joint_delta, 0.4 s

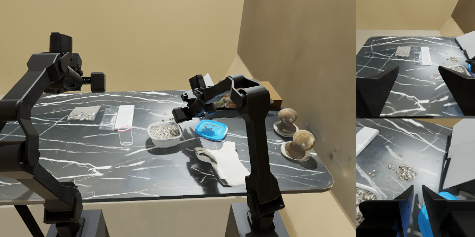R joints 18 117 77 -11 -3 -4, 489 -106 52, 58 25 -77, 39 -92 0, 17. L joints -1 70 73 -44 -1 0, 350 276 278, 75 1 -66, 0 -100 -1, 86. Camera -415 -13 675, 82 -4 -57, -5 -100 0

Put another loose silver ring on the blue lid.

R555702826376524527501
